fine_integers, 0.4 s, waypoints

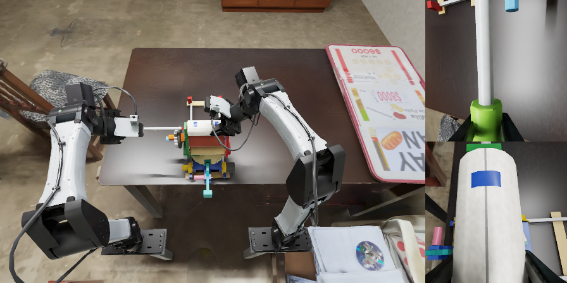R 324 -22 229, 1 70 -71, 100 1 3, 49. L 319 264 226, 47 -28 -84, -87 -1 -49, 20. Camera -98 -2 843, 51 -2 -86, -2 -100 2
32360,-2204,22929,-17516,-17917,-7436,4946,31901,26355,22559,-19593,20909,-8167,1969

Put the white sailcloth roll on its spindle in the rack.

32112,-2228,23282,-17471,-17941,-7515,772,31777,25176,22844,-19561,20758,-8119,0
